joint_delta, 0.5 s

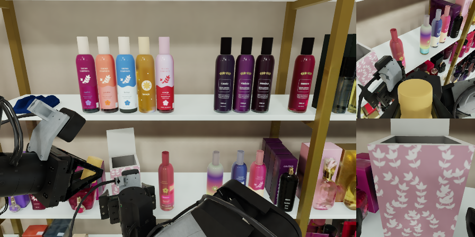R joints 48 124 74 49 30 0, 457 137 88, 95 32 -2, 32 -95 1, 97. L joints -5 50 73 -49 32 14, 240 141 283, 72 -59 -37, -63 -78 0, 25. Camera -124 -7 498, 95 -1 -32, -1 -100 0

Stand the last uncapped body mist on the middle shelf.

R487506522487483501501 L500500500500500500475
